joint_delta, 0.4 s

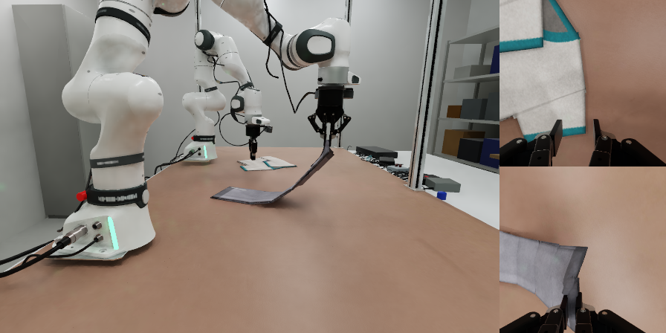R joints 65 17 -42 -110 15 122 -57, 544 -261 226, 0 2 -100, 95 -30 -1, 12. L joints -68 -3 31 -162 6 159 -52, 291 304 72, 0 0 -100, 17 -99 0, 39. Camera 331 -1159 340, -4 98 -21, 100 4 0

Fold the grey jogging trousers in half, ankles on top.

R482407418406425517617488 L500500500500500500500501
